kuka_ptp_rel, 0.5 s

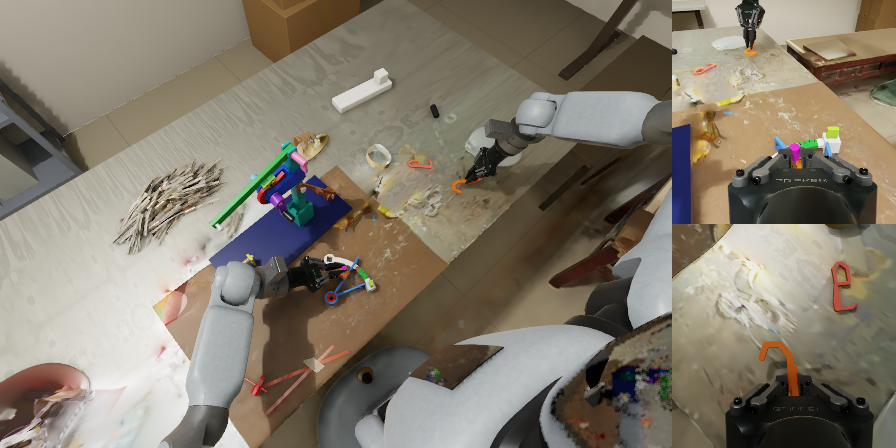R joints 32 18 -112 72 49 -10 -42, 410 -537 44, 16 20 -97, 79 -61 1, 12. L joints 40 -58 20 -77 -14 1 65, 380 -53 60, -18 -85 -50, -98 21 1, 12. Camera 138 129 960, 36 -24 -90, -55 -83 0

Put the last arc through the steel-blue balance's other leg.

R: PTP_REL {A1 -1.94, A2 -0.89, A3 3.38, A4 0.08, A5 -1.63, A6 -0.83, A7 -0.81}
R: GRIP(0.0)
L: GRIP(0.0)
